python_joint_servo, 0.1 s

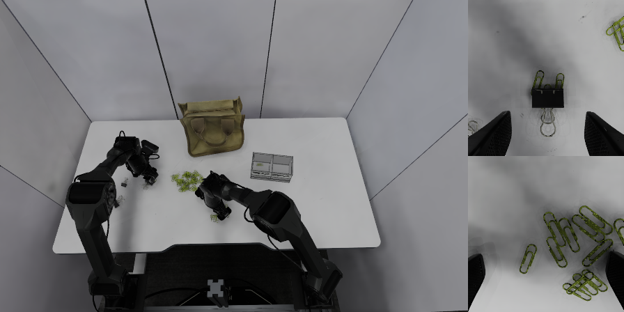R joints 49 130 -89 -1 50 96, 288 31 16, 5 5 -100, -72 -69 -7, 99. L joints -2 118 -82 0 58 29, 397 295 62, -1 0 -100, -50 -87 0, 57. Camera -92 -46 1030, 51 0 -86, -1 -100 0
right.servo_j([0.858, 2.266, -1.553, -0.016, 0.872, 1.679])
right.gripper.move(0.099)
left.servo_j([-0.033, 2.055, -1.434, 0.007, 1.005, 0.501])
left.gripper.move(0.057)

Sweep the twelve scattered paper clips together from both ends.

right.servo_j([0.843, 2.281, -1.584, -0.011, 0.903, 1.655])
